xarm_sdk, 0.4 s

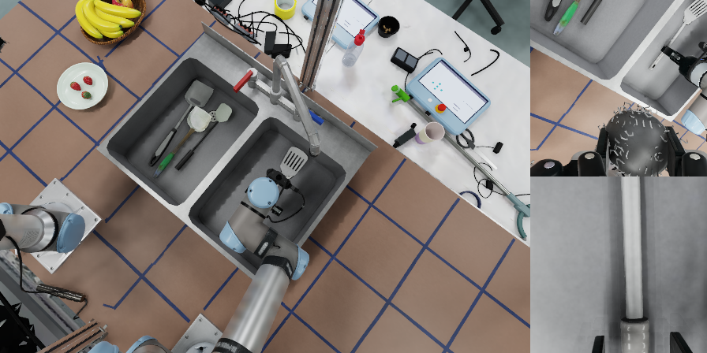R 543 -177 35, -1 0 -100, 6 -100 0, 47. L 422 320 589, 3 -52 -85, 63 -65 42, 39. Camera 492 -229 976, 13 12 -98, 64 -77 -1
right.set_servo_cartesian([542.5, -177.2, 34.8, 179.9, 0.3, 3.7])
right.set_gripper_position(447)
left.set_servo_cartesian([422.2, 320.1, 588.6, 153.5, 18.1, 35.2])
left.set_gripper_position(379)

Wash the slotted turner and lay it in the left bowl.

right.set_servo_cartesian([541.8, -176.2, 28.6, 179.9, 0.4, 3.8])
right.set_gripper_position(445)
left.set_servo_cartesian([422.0, 320.2, 588.6, 153.5, 18.1, 35.2])
left.set_gripper_position(0)
